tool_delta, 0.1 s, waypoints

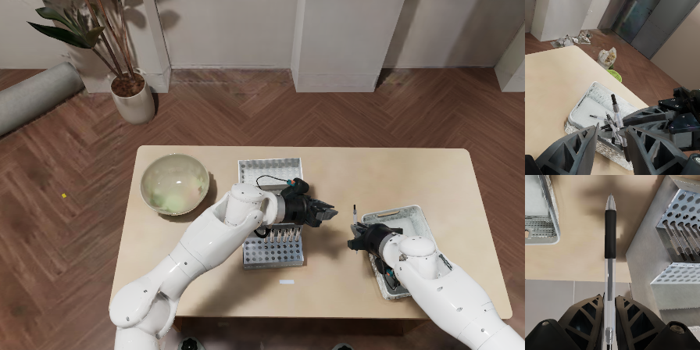R 256 1071 460, -29 72 63, -95 -13 -29, 9. L 179 1017 476, 88 43 18, 40 -50 -77, 23. Camera 1300, 0 87 50, 100 0 0

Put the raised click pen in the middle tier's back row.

R497508502498495493491 L502500503498499498501
